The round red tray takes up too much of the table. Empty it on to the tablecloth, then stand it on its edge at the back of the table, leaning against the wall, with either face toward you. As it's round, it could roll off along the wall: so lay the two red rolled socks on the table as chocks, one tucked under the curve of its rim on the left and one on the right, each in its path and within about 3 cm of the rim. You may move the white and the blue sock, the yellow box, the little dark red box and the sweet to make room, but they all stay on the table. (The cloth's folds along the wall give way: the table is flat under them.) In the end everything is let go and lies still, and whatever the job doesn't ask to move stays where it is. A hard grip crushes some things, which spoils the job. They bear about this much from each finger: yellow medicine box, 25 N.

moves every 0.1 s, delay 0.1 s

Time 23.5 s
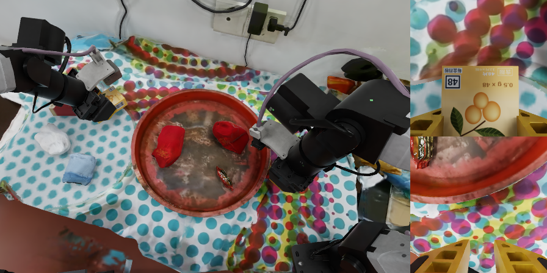C564 R547618287498600502570500572019 L446630335536587533569499428045

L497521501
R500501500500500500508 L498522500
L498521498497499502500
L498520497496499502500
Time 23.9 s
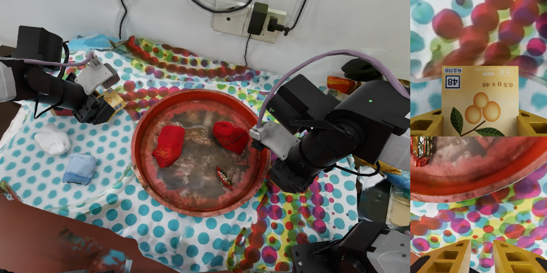C564 R548618286498600502569500572017 L446632336536586537570501428045

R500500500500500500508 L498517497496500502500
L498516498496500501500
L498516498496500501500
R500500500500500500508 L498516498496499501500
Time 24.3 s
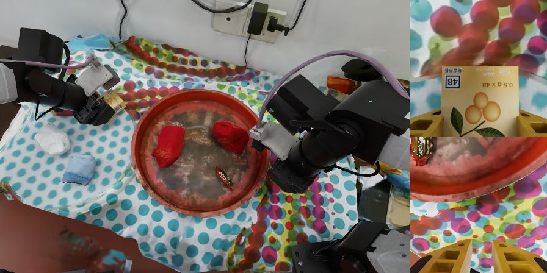C564 R548618286498600502569500572016 L445633336536586536570501428045

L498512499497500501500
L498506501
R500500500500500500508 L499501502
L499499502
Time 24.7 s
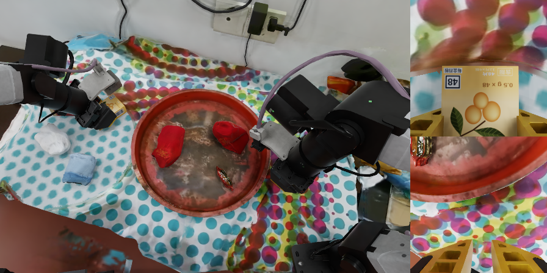C564 R548618286498600502569500572014 L445637335536587533570499428045

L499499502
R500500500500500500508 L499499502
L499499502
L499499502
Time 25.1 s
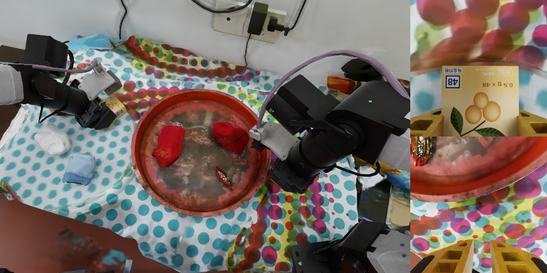C564 R548618286498600502569500572012 L445637335536587533570499428045

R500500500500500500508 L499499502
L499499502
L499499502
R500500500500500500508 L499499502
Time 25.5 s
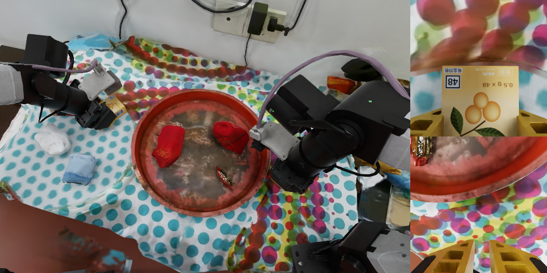C564 R548618286498600502569500572011 L445637335535587533570499428045

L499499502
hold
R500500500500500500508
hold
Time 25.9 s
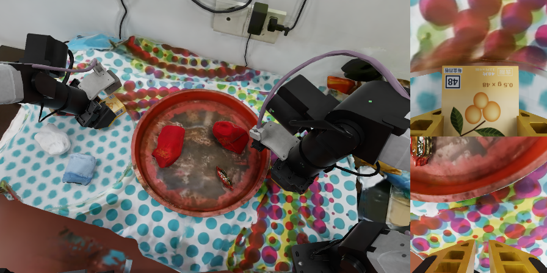C564 R548618286498600502569500572009 L445637335535587534570499428045

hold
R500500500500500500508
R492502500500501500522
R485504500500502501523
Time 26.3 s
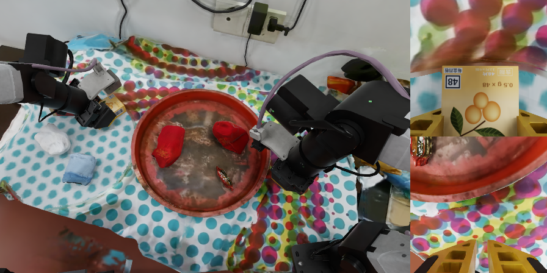C564 R548618286498600502569500572013 L445637335535587534570500428045

R470510501502507502521
R459513500503512503510
R452520500504518504514
R451525501505523504510
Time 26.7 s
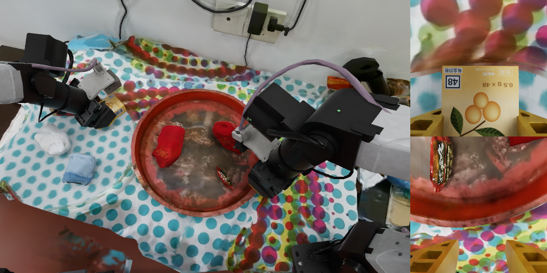C564 R537622287494600505571501570041 L445637335535587534570500428045

R461530502504522503505
R472534502502519501500
R486533502501513498500
R494531502500509497500
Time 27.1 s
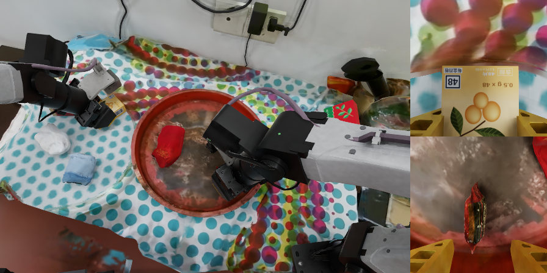C564 R523631288489599511581502559048 L445637335535587534570500428045

R499524501500505497500
R500518500500503498500
R501510500
R501505500
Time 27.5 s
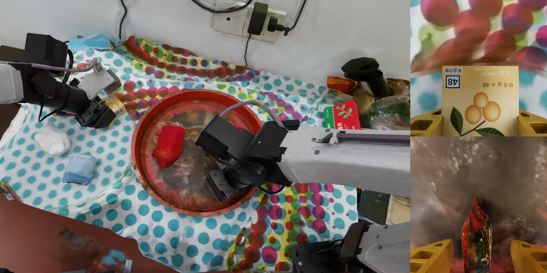C564 R522639289491599511584501555048 L445637335535587534570500428045

R501503500
R500503500
R501503500
R501503500
R500503500
R500502499
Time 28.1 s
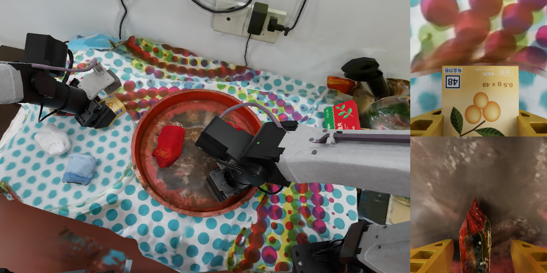C564 R522640289492599511584501554048 L445637335535587534570500428045

R500502499
R500502499
R500502499
hold
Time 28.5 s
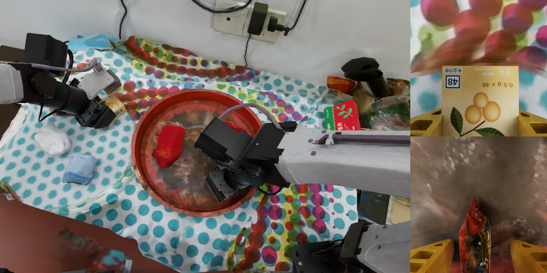C564 R522640289492599512585500553048 L445637335535587534570500428045

R500502499499500500495
R500502499499500500495
R500502499499500500493
R501502498499500500493
R501502498499500499493
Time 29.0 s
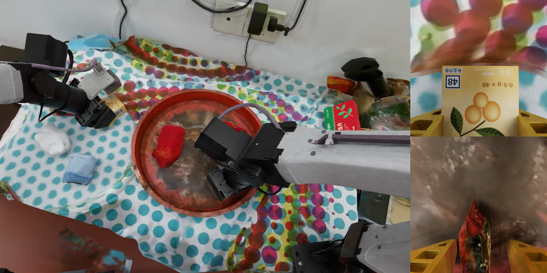C564 R522640290492599513585500553041 L445637335535587534570500428045

R501502498499500499493
R501502498499500499493
R501502498499500499493
R501502497499500499493
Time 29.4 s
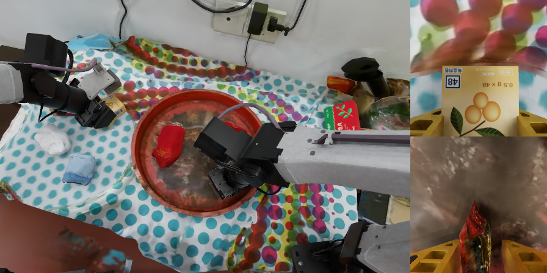C564 R521640290492599513585500553031 L445637335535587534570500428045

R502502497499499499493
R502502497498499499493
R502502497498499499495
R502502497
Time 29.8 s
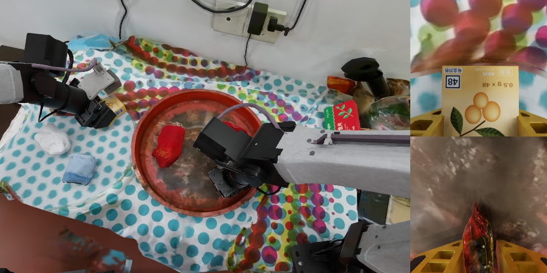C564 R521640290492599513585500553023 L445637335535587534570500428045

R502502497
R502502497
R502502497
R502502497499499499495
R502502497499499499495
R502502497498499499495
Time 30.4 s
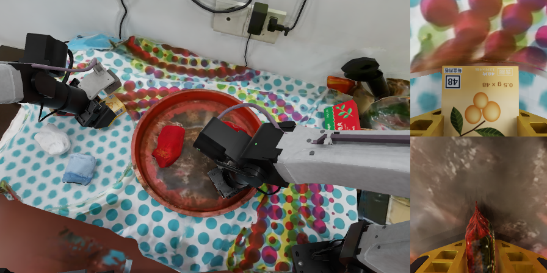C564 R521640290492599513585500553018 L445637335535587534570500428045

R502502497
R502502497
R502502497
R502502497
R499495500499499499495
R495488502499499499495
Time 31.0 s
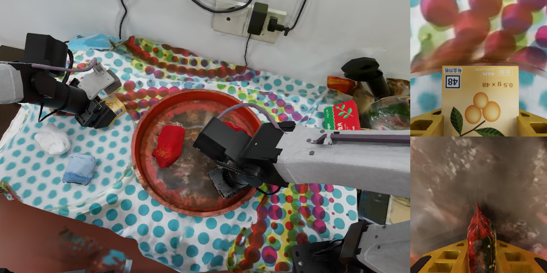C564 R521640290492599513585500553016 L445637335535587534570500428045

R496473503499499500495
R496458505500499502506
R504443507503496506500
R512432509506493510500
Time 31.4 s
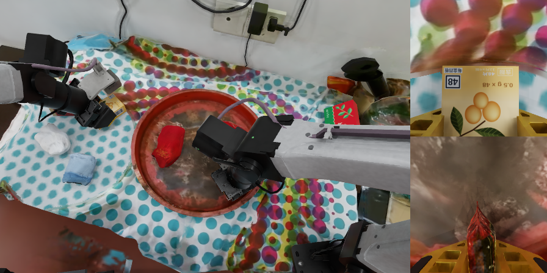C564 R526636287501600507585495553015 L445637335535587534570500428045

R533437506506489511500
R547449503506486511500
R557472498505483508500
R563492492503481505500
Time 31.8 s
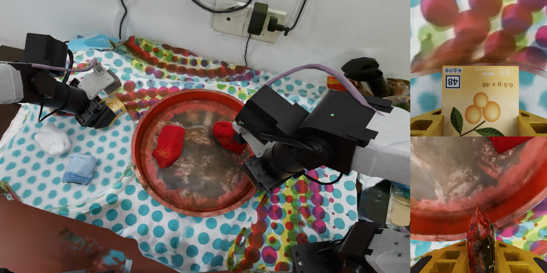C564 R539620288495599510583499556015 L445637335535587534570500428045

R548514493502481503500
R532527495502482503500
R513534498502485503500
R504533499502489503500
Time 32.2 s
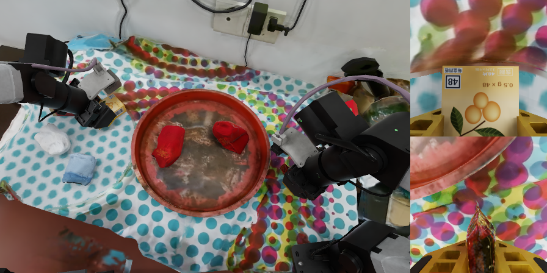C564 R557627286493599510577499564015 L445637335535587534570500428045

R498526500502492503500
R498523499500495502500
R498515500501497503500
R498509501501498503500
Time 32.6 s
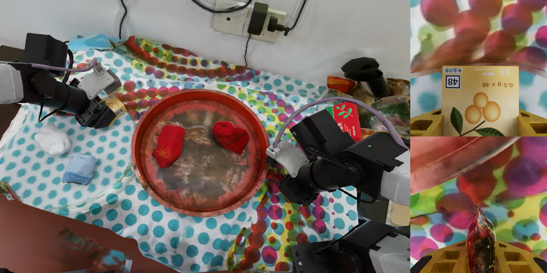C564 R557638286492599510572499569015 L445637335535587534570500428045

R497502502501498503500
R497499502501498503500
R497497503502498503500
R497496503502498503500
